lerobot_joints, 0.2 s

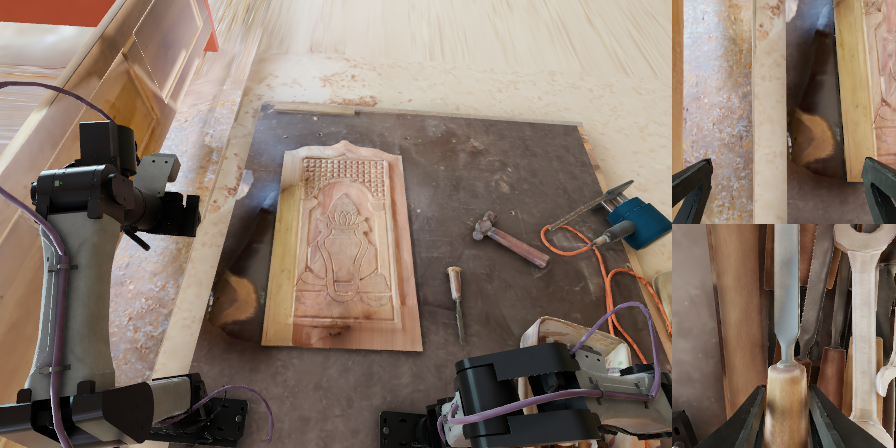R joints -83 82 53 -60 -14 -71, 68 -457 98, 25 0 -97, -21 -98 -5, 25. L joints 12 75 91 -79 5 10, 276 274 307, 47 0 -88, 0 -100 0, 90. Camera -90 -30 874, 55 2 -83, 7 -100 3
{"right_j1.pos": -83.1, "right_j2.pos": 82.0, "right_j3.pos": 53.3, "right_j4.pos": -59.7, "right_j5.pos": -14.4, "right_j6.pos": -70.7, "right_grip.pos": 28, "left_j1.pos": 12.4, "left_j2.pos": 74.6, "left_j3.pos": 91.5, "left_j4.pos": -79.4, "left_j5.pos": 5.4, "left_j6.pos": 10.5, "left_grip.pos": 100}

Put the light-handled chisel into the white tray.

{"right_j1.pos": -85.0, "right_j2.pos": 81.4, "right_j3.pos": 49.2, "right_j4.pos": -52.7, "right_j5.pos": -16.9, "right_j6.pos": -73.5, "right_grip.pos": 0, "left_j1.pos": 12.4, "left_j2.pos": 74.6, "left_j3.pos": 91.5, "left_j4.pos": -79.4, "left_j5.pos": 5.4, "left_j6.pos": 10.5, "left_grip.pos": 100}
